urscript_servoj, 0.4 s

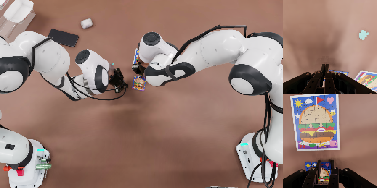R joints 42 35 9 -111 -5 148 67, 380 -21 17, 1 6 -100, -20 -98 -6, 26. L joints -19 28 -37 -137 -52 180 -89, 326 79 30, 0 -42 -91, 100 2 -1, 0. Camera -187 17 1302, 34 -1 -94, -3 -100 0
servoj([0.7385, 0.6113, 0.1644, -1.9345, -0.0904, 2.5826, 1.1650]) # right
rq_move(177) # right
servoj([-0.3351, 0.4943, -0.6519, -2.3859, -0.9083, 3.1367, -1.5459]) # left
rq_move(255) # left

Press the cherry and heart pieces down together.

servoj([0.7369, 0.5928, 0.1672, -1.9355, -0.0857, 2.5651, 1.1621]) # right
servoj([-0.4362, 0.4987, -0.5713, -2.3362, -0.8778, 3.1094, -1.6116]) # left
rq_move(254) # left
